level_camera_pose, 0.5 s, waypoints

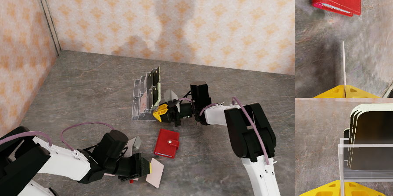R 32 824 633, -98 20 2, 2 -1 100, 2. L 2 825 404, 78 61 16, 63 -77 -13, 1. Camera 868, 0 76 65, 100 0 0
R508706408402520502502499600002 L500706351578561516563423487001

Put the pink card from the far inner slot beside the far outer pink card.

R508706408402520502502499600000 L502708354579558520561422486000
